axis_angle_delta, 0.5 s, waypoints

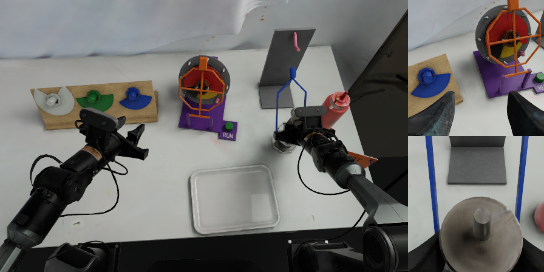R 361 -284 126, 69 3 -72, 4 -100 0, 49. L 298 166 278, 78 -36 -51, -42 -91 0, 45. Camera -5 -8 871, 42 0 -91, -2 -100 -1

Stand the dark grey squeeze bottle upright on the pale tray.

right position: 0.0 -0.1 6.0; rotation: -0.15 0.09 -0.98 0.6; gripper: 4.0
left position: 0.0 0.0 0.0; rotation: 0.85 0.45 0.28 0.1; gripper: 4.6
